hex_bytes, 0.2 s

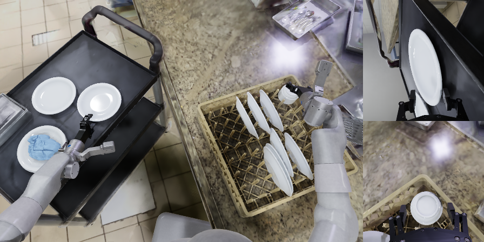R 495 843 546, 20 60 77, 96 2 -26, 71. L -392 931 424, 9 41 91, -3 91 -41, 48. Camera 1026, 0 91 42, 100 0 0

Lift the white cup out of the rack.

7D87FF83980080080000080080080080080080051D
